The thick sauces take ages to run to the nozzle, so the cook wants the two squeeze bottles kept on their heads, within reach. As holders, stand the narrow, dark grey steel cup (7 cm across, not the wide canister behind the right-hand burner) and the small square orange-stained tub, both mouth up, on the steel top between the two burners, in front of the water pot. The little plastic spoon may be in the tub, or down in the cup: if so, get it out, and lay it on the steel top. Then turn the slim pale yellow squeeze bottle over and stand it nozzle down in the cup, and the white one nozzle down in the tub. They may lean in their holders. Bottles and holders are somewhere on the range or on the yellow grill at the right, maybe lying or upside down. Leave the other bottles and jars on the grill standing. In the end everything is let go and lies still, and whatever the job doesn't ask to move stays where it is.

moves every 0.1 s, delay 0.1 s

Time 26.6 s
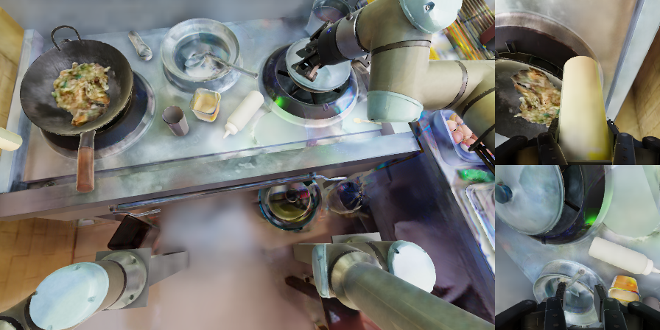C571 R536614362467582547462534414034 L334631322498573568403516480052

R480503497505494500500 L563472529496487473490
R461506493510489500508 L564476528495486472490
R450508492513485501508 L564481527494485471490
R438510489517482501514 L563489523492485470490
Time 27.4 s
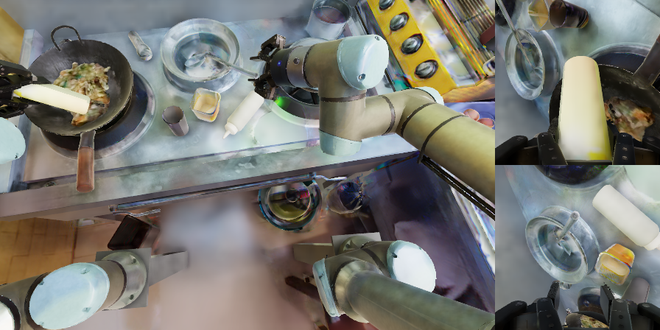C571 R504618356449566555490560420051 L380621339530574560450565443052

R431510488518480501507 L553510514488486471490
R431511488518480501512 L551515512487486471490
R431510489518479501507 L551517511486486471490
R431510489518479500513 L549519510485487471490
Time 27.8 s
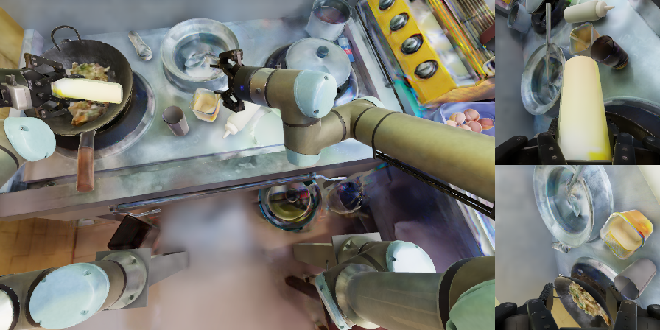C571 R479622352434552554508576436064 L399625344546570555487567427052

R431510488518480500508 L548520509485487471490
R436510489517481500512 L545520508486488473490
R441509489515483500506 L542520508487488475490
R455507492512486500508 L533516506490491481490
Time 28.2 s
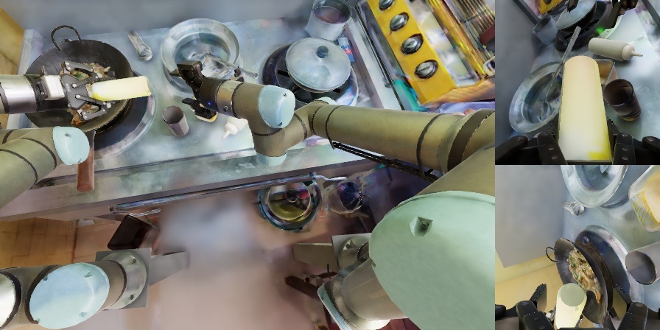C571 R457625348422542547520587455074 L414631348559561552518553417052

R466505493509490500500 L525512504492493485490
R484503497505495500500 L512505502496497493490
R493501498 L505503501498499497490
hold
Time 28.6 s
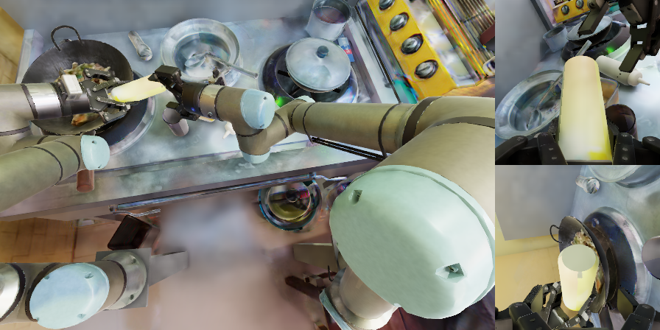C571 R443627346416536541525592470082 L424636349566554552535539415052

hold
hold
hold
R493503505
R486507510
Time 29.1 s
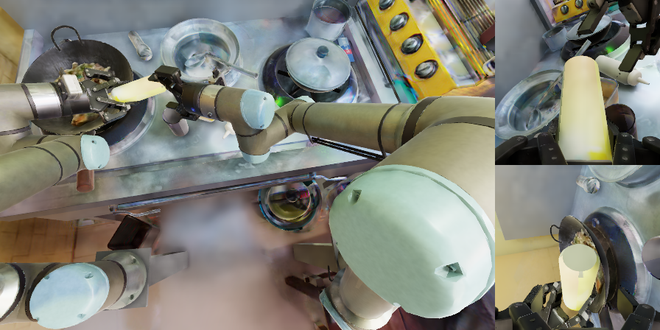C571 R443627346416536541525592470082 L424636349566554552535539415052

R481509513
R481510512
R481509510
R482509510
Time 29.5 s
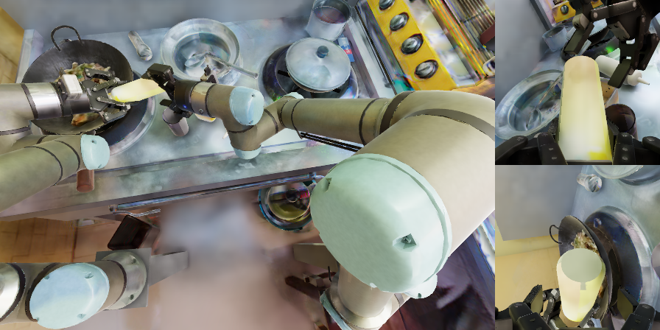C571 R437630350416536541525592470082 L424636349566554552535539415052

R483508509
R484508509
R489505505499500500460
R496503502499500500460
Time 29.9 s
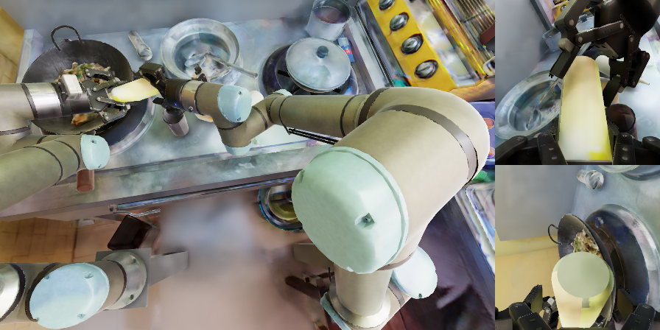C571 R431632353416536541525592470082 L424636349566554552535539415052

R500501500500500500460
R500500500500500500460
R500501500500500500460
R500501500500500500460
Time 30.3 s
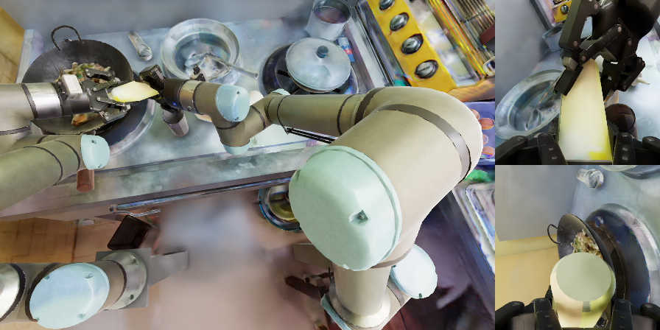C571 R430633353416536541525592470052 L424636349566554552535539415052

R500500500500500500460
hold
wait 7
L500499500500500500530
L500499500500500500530
